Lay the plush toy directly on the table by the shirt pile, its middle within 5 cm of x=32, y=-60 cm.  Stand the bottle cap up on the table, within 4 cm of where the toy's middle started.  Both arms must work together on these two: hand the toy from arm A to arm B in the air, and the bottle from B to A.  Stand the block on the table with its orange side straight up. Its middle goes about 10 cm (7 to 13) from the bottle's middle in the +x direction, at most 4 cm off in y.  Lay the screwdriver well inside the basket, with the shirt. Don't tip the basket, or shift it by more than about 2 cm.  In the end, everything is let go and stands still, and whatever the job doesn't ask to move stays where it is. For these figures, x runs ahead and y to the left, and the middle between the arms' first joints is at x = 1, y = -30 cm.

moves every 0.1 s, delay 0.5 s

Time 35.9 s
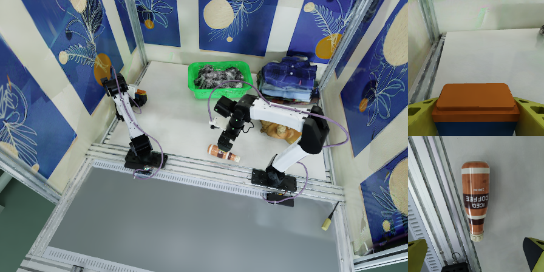C553 R525705399483598508542500591092 L404730507536518592593499464063

L499496501
L499496501
L499497501
L499498501
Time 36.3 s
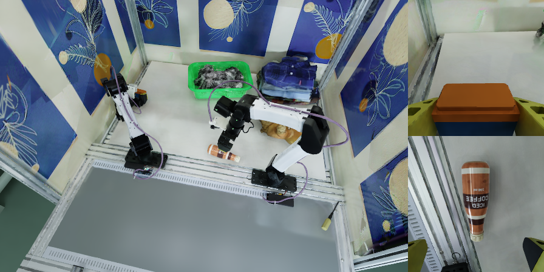C553 R525705399483598508542500591092 L405730508538516591593497462063

hold
hold
hold
hold
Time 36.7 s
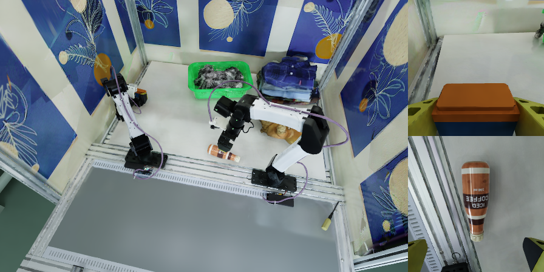C553 R525705399483598508542500591092 L405729508538515591593498462063

L500499500500500501523
L500500500500500501523
L500500500500500501520
hold
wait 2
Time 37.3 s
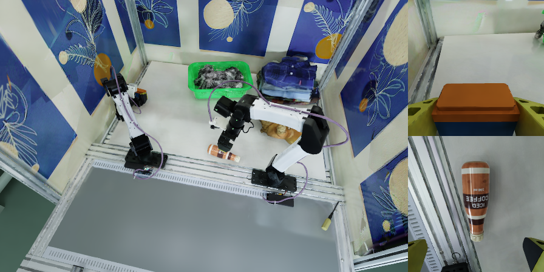C553 R525705399483598508542500591092 L405729508538515591593498462065

L498495497
L497490495
L497478487
L497466480
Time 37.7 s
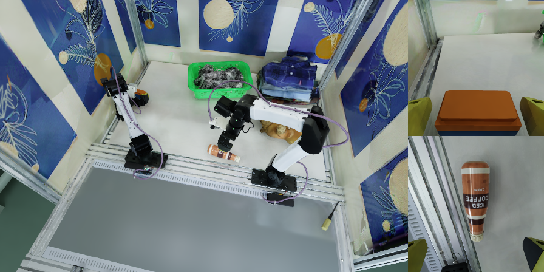C553 R525705399483598508542500591092 L405729508538515591593499462085

L501460475
L503462473497500498500
L507477477495500497500
L509491480493500496500
L505504485493499496500
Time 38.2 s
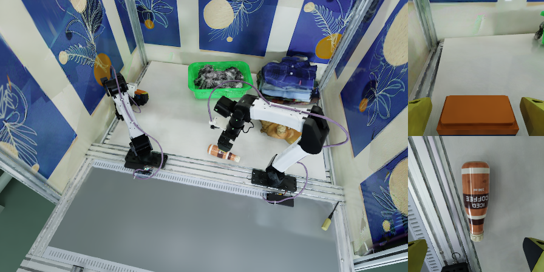C553 R525705399483598508542500591092 L405723507538514591592501461085

L503510488493499495500
L501510491494499496500
L501508492495499497500
L501507492495499497500
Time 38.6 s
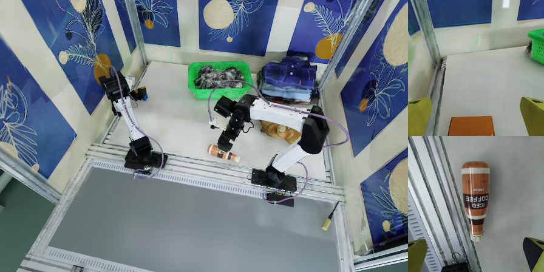C553 R525705399483598508542500591092 L406710503538511592592505461085

L500506493496499497500
L500504494497499498500
L499501496
L498500498
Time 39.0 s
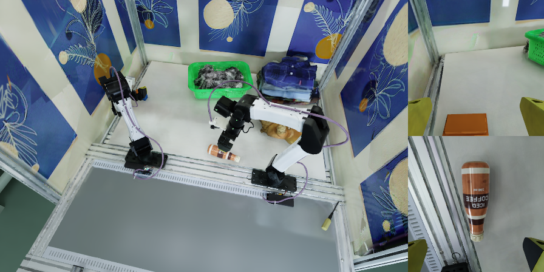C553 R525705399483598508542500591092 L407710501538513591592502461085

L498499499
hold
hold
hold
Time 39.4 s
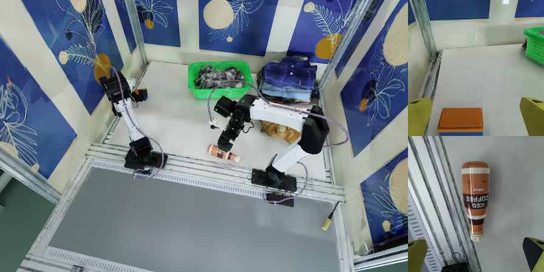C553 R525705399483598508542500591092 L408711500538515591592499461085

R498507501
R495514502
R490528504
R487540505500499499500
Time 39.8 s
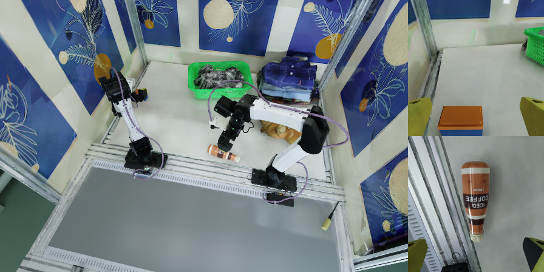C553 R525705399483598508542500591092 L407711499538516591592499462085

R485544506
R482543507501498502500
R481541508502498503500
R482538507502498503500
R486528506502499503500
R488524504502499503500
